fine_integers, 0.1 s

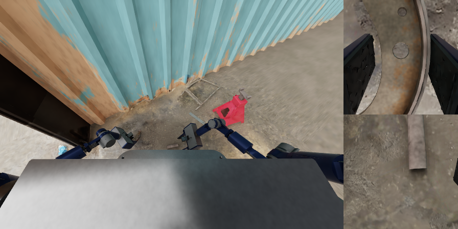R 387 -67 100, -9 50 -86, 99 16 0, 86. L 429 292 64, 21 -24 -95, -74 -67 1, 38. Base. Camera 120 0 919, 53 0 -85, 0 -100 0
38713,-6672,10040,-17440,-20524,-4736,8600,42880,29249,6375,27196,-11969,4410,3795,0,0,0

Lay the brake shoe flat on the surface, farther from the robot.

38697,-6671,10039,-17437,-20524,-4732,8600,42867,29244,6362,27214,-11949,4415,0,494,857,69
